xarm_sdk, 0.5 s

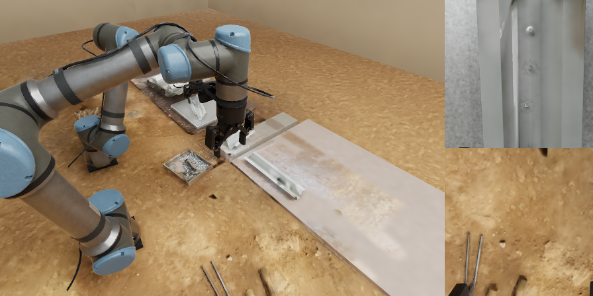R 371 -409 429, 0 0 -100, 98 19 0, 87. L 604 435 84, 0 0 -100, -98 18 0, 87. Camera 93 -893 909, 35 68 -65, 89 -46 1
right.set_servo_cartesian([371.0, -409.0, 429.5, 179.8, 0.1, 101.1])
right.set_gripper_position(845)
left.set_servo_cartesian([604.4, 435.5, 84.3, -179.8, -0.1, -100.6])
left.set_gripper_position(846)

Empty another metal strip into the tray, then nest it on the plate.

right.set_servo_cartesian([370.9, -408.8, 429.7, 179.9, 0.1, 101.1])
right.set_gripper_position(850)
left.set_servo_cartesian([604.5, 435.6, 57.9, -179.8, 0.0, -100.6])
